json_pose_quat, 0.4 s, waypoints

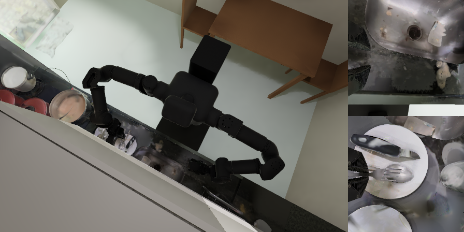R 345 -364 79, 21 4 -98, 21 -98 1, 7. L 273 200 100, 8 -46 -88, -99 -17 0, 29. Camera 280 71 1357, -22 -12 -97, -47 88 0
{"right": {"position": [0.345, -0.364, 0.079], "rotation": [0.008, -0.989, -0.107, -0.105], "gripper": 0.007}, "left": {"position": [0.273, 0.200, 0.100], "rotation": [0.156, 0.743, -0.624, 0.184], "gripper": 0.029}}

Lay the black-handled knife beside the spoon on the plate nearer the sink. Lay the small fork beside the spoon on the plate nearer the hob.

{"right": {"position": [0.377, -0.461, 0.063], "rotation": [0.001, -0.994, -0.026, -0.107], "gripper": 0.000}, "left": {"gripper": 0.030}}
